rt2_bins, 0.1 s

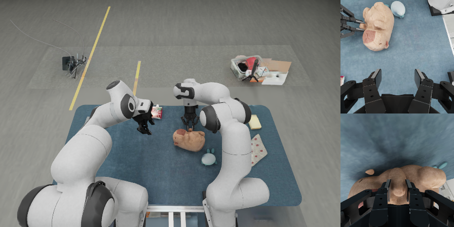R 456 -112 70, -78 -4 -62, -16 -95 26, 23. L 339 134 299, -15 -41 -90, -98 18 8, 56. Camera -118 30 1163, 54 0 -84, 0 -100 0

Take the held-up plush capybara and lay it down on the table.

0 128 128 128 128 128 128 255 128 128 128 128 128 128 87
